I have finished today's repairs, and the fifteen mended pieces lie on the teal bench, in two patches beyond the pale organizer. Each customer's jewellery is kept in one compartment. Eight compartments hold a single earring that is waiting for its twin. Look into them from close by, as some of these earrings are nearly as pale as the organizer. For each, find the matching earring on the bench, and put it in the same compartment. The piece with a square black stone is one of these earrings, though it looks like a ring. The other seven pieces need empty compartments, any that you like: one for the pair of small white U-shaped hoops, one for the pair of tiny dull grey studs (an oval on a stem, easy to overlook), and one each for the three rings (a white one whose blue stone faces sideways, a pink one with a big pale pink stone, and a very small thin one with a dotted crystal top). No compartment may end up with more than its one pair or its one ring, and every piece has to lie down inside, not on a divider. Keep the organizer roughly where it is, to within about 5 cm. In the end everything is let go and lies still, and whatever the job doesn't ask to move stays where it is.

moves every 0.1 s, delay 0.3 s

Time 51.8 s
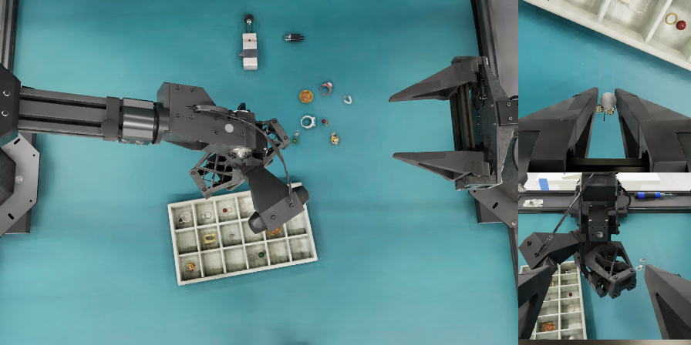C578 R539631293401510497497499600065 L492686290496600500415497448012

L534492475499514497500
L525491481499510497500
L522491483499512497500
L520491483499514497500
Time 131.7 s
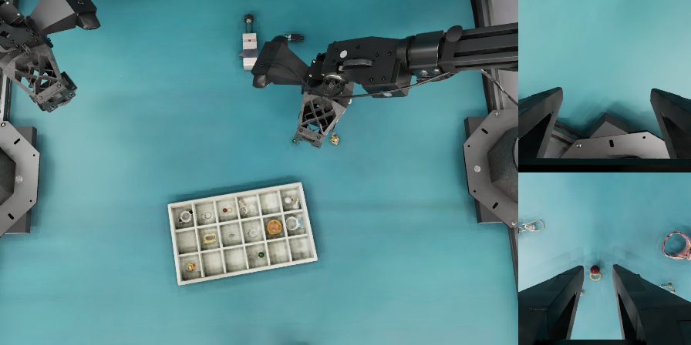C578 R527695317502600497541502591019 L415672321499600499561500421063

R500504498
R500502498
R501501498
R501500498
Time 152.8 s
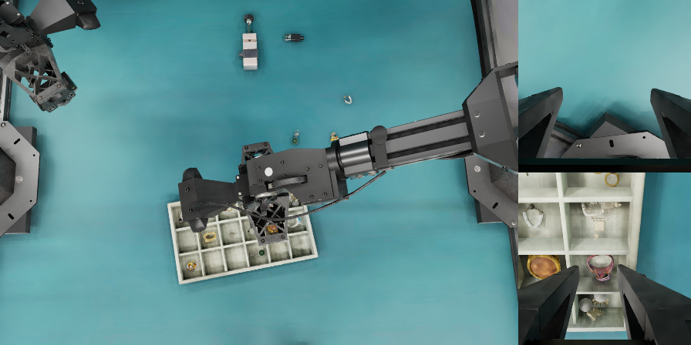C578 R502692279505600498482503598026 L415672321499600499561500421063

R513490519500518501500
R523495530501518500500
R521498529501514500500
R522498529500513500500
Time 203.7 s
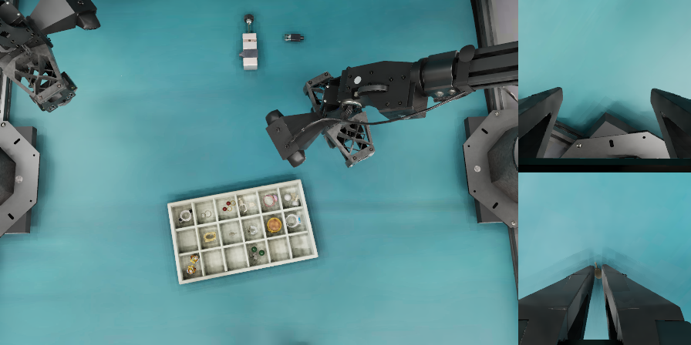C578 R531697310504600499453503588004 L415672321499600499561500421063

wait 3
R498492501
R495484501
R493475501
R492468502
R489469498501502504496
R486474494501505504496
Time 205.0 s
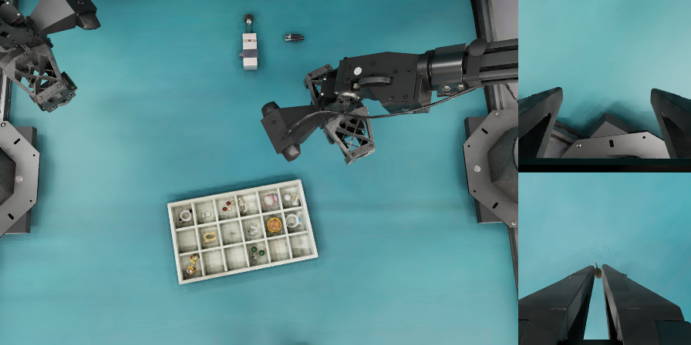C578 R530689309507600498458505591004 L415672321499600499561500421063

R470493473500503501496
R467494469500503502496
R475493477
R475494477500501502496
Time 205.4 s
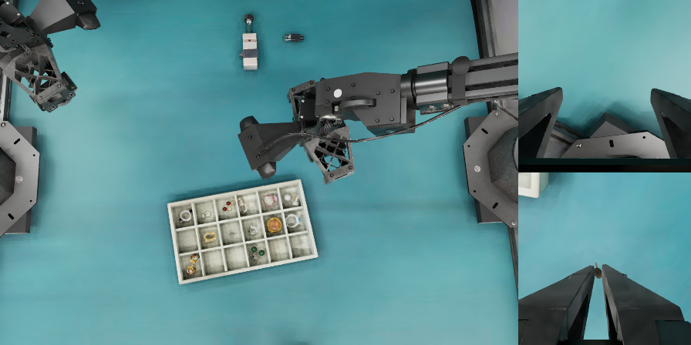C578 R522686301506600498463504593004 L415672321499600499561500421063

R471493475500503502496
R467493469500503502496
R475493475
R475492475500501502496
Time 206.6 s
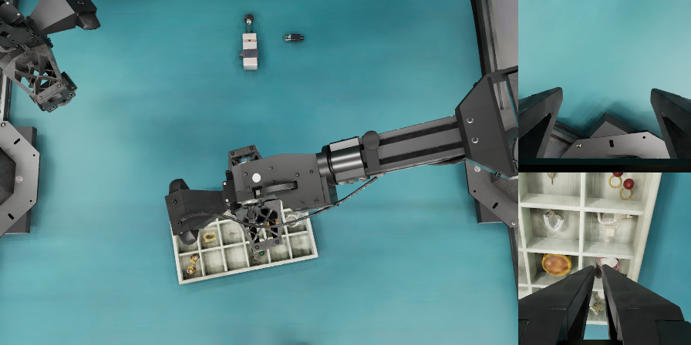C578 R498688276506600499475503597004 L415672321499600499561500421063

R479490481500504503496
R481490484500503503496
R488494488500501503496
R492498493500500504496
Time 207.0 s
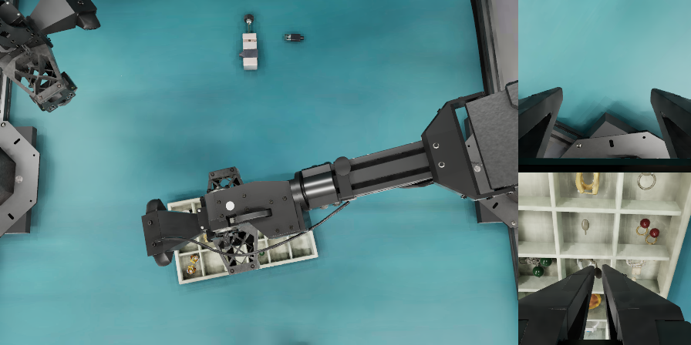C578 R490689268507600499479502598004 L415672321499600499561500421063

R493496496500499504496
R494497497500499503496
R496498497
R496498497500499503496
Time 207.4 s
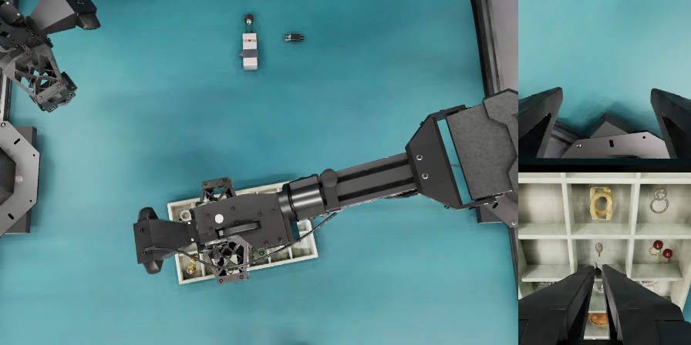C578 R488691266507600499482502598004 L415672321499600499561500421063

R496497497500499503496
R497498498
R497499500
R497497500
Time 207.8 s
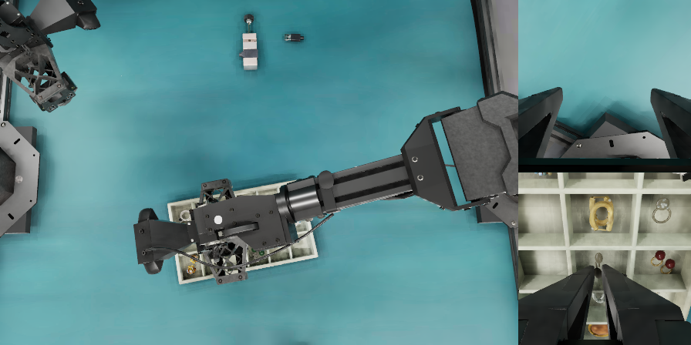C578 R487693265506600499482502598004 L415672321499600499561500421063

R497494500
R497492500
R497491500
R497491500
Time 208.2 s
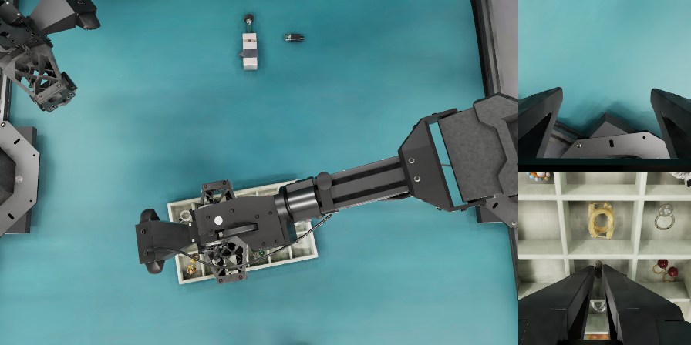C578 R487695265506600499482502598004 L415672321499600499561500421063

R496490500
R497491499
R497491499
R497492499
R498492499
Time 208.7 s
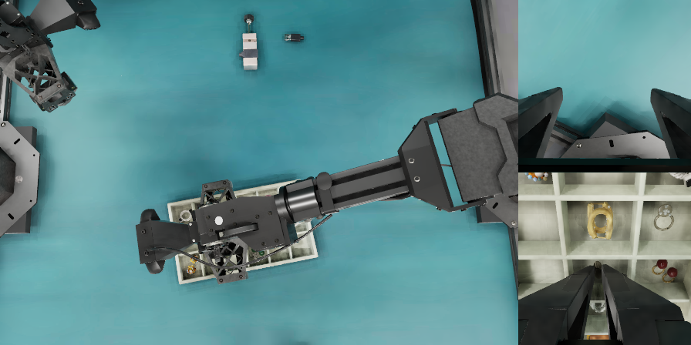C578 R487695266506600499481502598004 L415672321499600499561500421063

R498493499
R498495499
R499498499
hold
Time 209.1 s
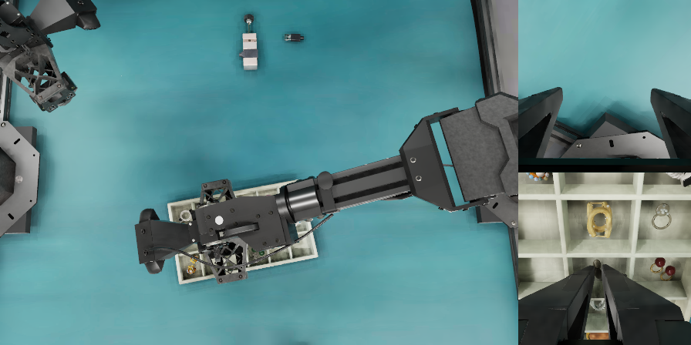C578 R487694266505600499481502598004 L415672321499600499561500421063

hold
hold
R499499499500500501514
R499498499500500501506
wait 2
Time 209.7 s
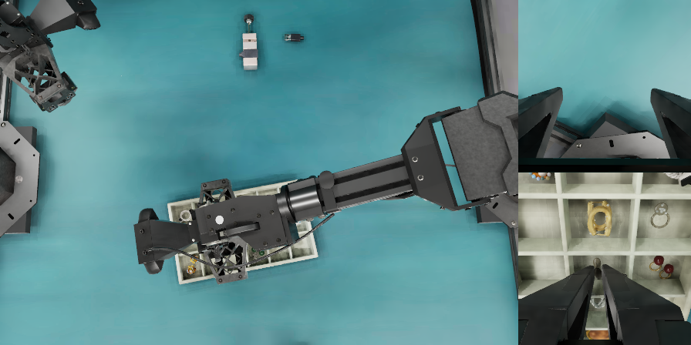C578 R487694266505600499481502598007 L415672321499600499561500421063

hold
hold
hold
hold
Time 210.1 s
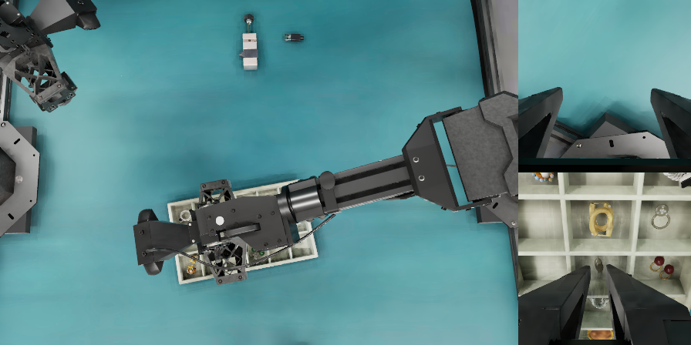C578 R486693265504600499481501598010 L415672321499600499561500421063

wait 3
R498495500
R495488499499500499500
R495482499
R497480500
R504486502500501500500
R508488504499502501500
R521493509499503500540
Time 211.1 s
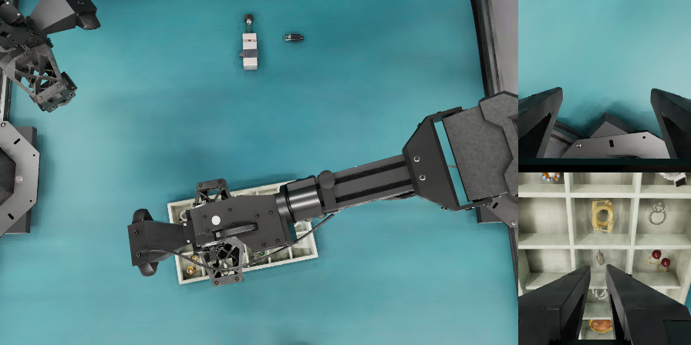C578 R486689265505600499481502598010 L415672321499600499561500421063

R533497512500504499540
R531499512500504499540
R532500514500503499522
R536501516500503499509
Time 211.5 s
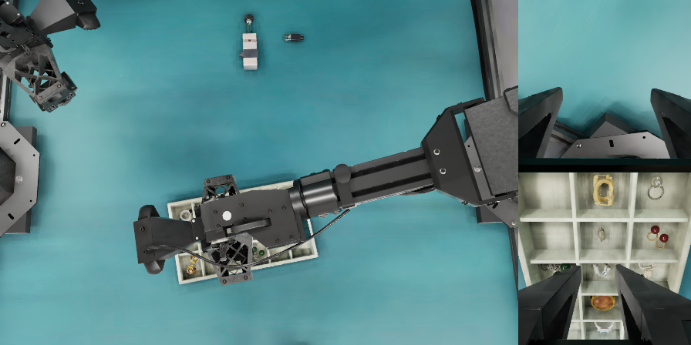C578 R490685266504600498482502598032 L415672321499600499561500421063

R540501518500504499500
R529502514500503499500
R530504515500503499500
R535504515500504498500
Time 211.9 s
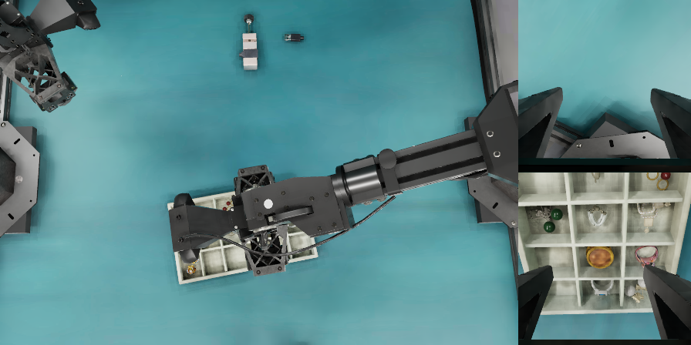C578 R502683269503600498484502599063 L415672321499600499561500421063

R540503517500504498500
R529504514501504498500
R530506513501503498500
R535506514500503497500
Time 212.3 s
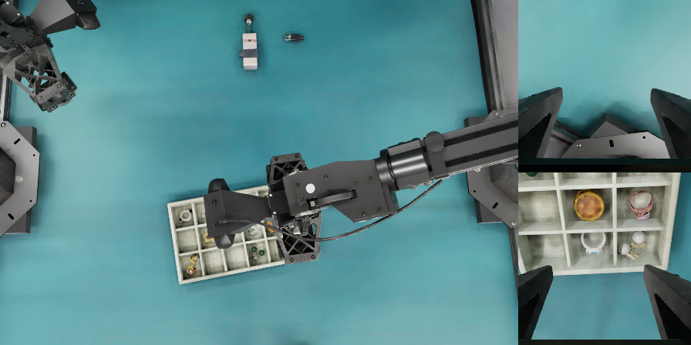C578 R513681273502600498486502599063 L415672321499600499561500421063

R541505517500503497500
R530506514500503497500
R531507513501503497500
R536506514501503497500
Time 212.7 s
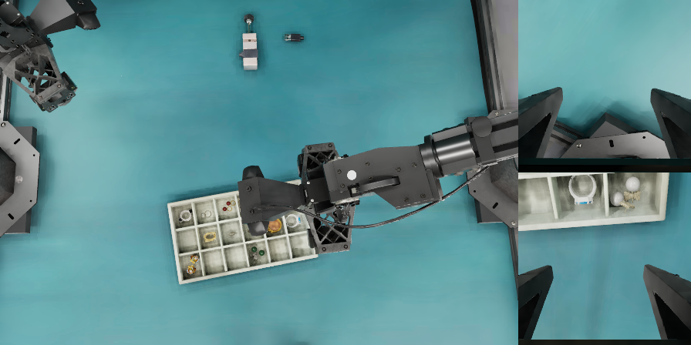C578 R524680276502600498488502599063 L415672321499600499561500421063

R542506516500503497500
R531507513500503497500
R530508513501503497500
R532508512501503496500
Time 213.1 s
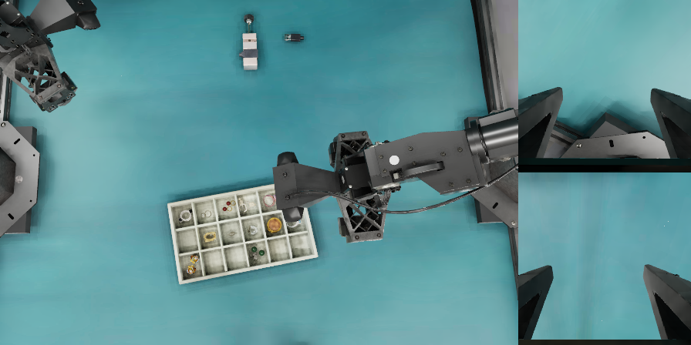C578 R536679280501600498490502600063 L415672321499600499561500421063

R532508512500503496500
R528509512500503496500
R524509510501502495500
R517509507501501495500
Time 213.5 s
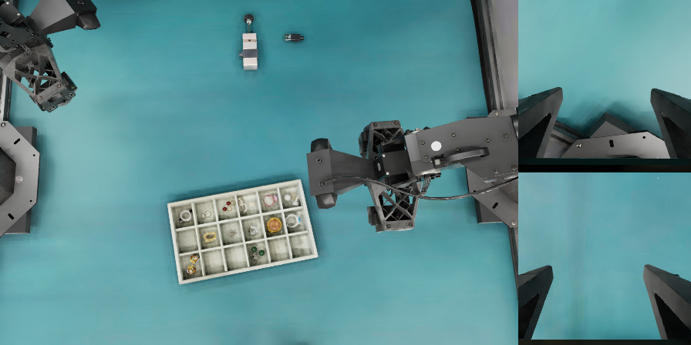C578 R545678283500600498493502600063 L415672321499600499561500421063

R514509506501501495500
R514509506500502495500
R514509506500502495500
R514509507501502495500
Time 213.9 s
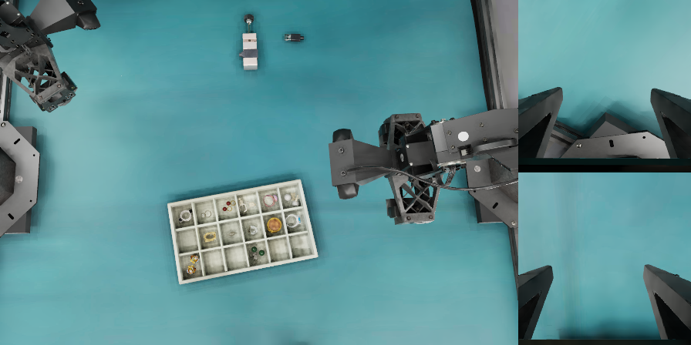C578 R551677285500600497494503600063 L415672321499600499561500421063

R513509506501502495500
R513509505501502495500
R513509506500502495500
R510509505500502495500
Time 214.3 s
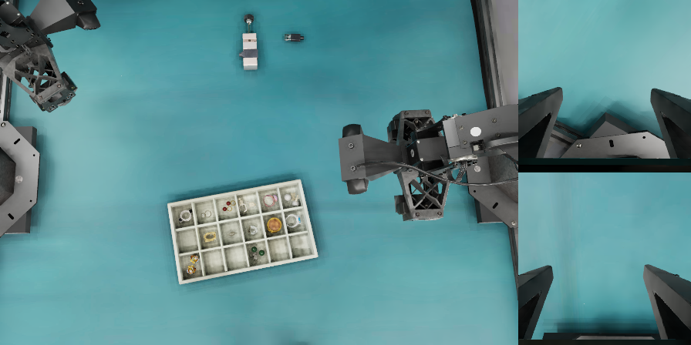C578 R554677286499600497495503600063 L415672321499600499561500421063

R507510504501501495500
R506510503501501495500
R505510502500501495500
R505510502500500495500
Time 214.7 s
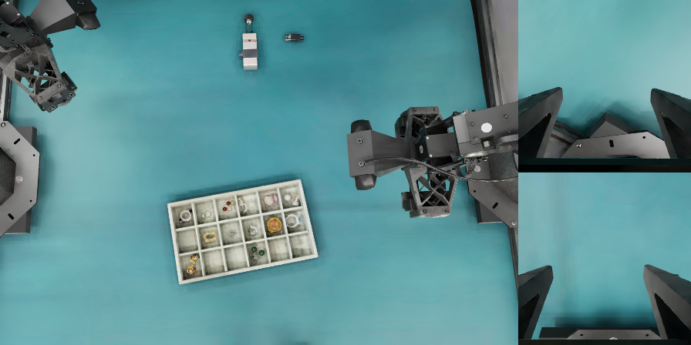C578 R557676287499600497497503600063 L415672321499600499561500421063

R505510502501500495500
R505509502501501495500
R503506502500501497500
R502504501
hold
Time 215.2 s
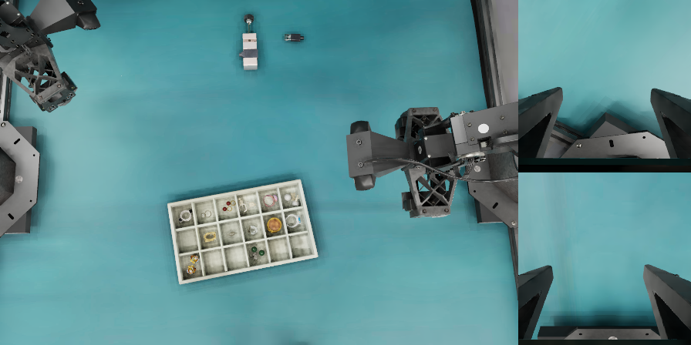C578 R557678288501600498496502600063 L415672321499600499561500421063

hold
hold
hold
hold
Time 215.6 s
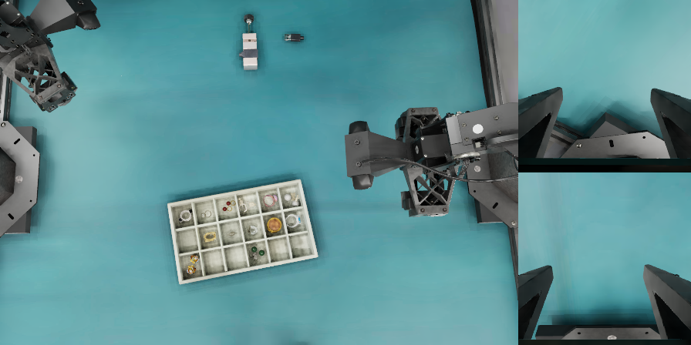C578 R558679288503600498497502600063 L415672321499600499561500421063

hold
hold
hold
hold
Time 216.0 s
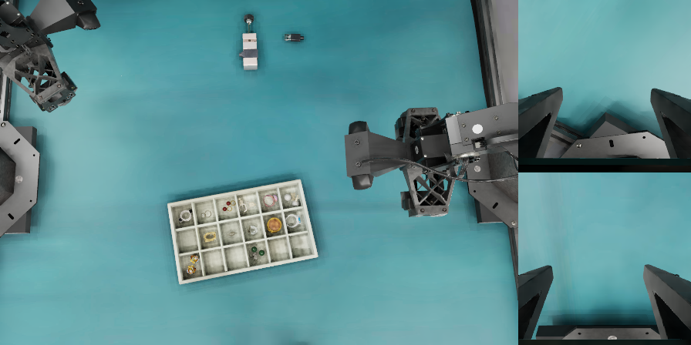C578 R558679288503600498497502600063 L415672321499600499561500421063

hold
hold
hold
hold
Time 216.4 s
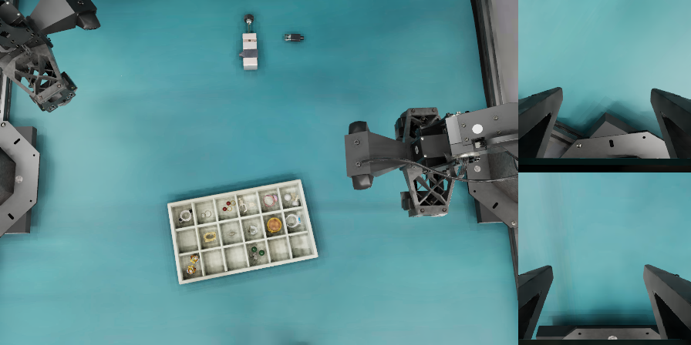C578 R558679288503600498497502600063 L415672321499600499561500421063

hold
hold
hold
hold
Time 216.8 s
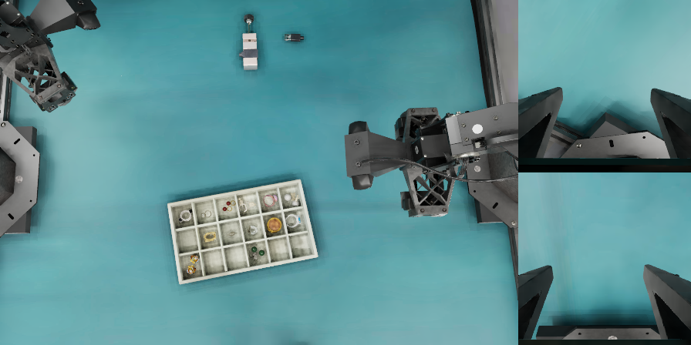C578 R558679288503600498497502600063 L415672321499600499561500421063

done
